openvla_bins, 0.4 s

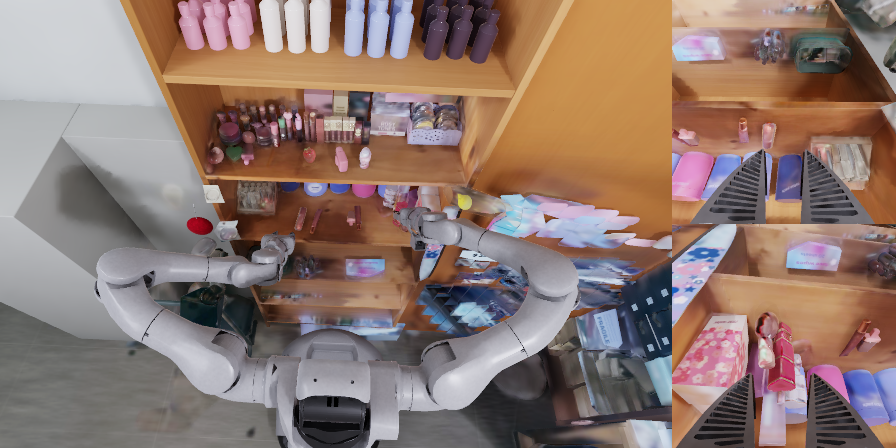R 252 -39 1353, -5 -15 99, -100 4 -5, 65. L -183 39 1316, 2 -24 97, -100 -5 0, 43. Camera 1270, 2 -52 -85

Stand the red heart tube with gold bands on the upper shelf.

128 123 139 128 128 128 125 128 128 128 128 128 128 95
